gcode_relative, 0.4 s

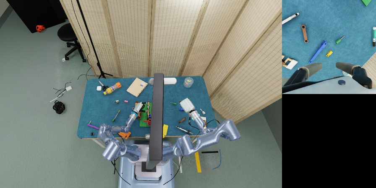R 367 -304 270, 33 -4 -94, 80 55 25, 26, tips -6 72 133, -4 122 140, -12 86 85, -30 86 81, -49 91 78. L 422 -15 117, -1 -95 -32, 99 -4 9, 30, tips -8 70 134, -6 123 142, 5 86 85, 23 87 81, 41 93 78. Camera -154 43 1403, 49 1 -87, -1 -100 -1

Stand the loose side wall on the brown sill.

T1 G91 G1 X0.0 Y0.0 Z0.0 A0.0 B0.0 C0.0 S30.0
T2 G91 G1 X0.1 Y0.1 Z-7.7 A-0.5 B-0.1 C0.6 S0.3
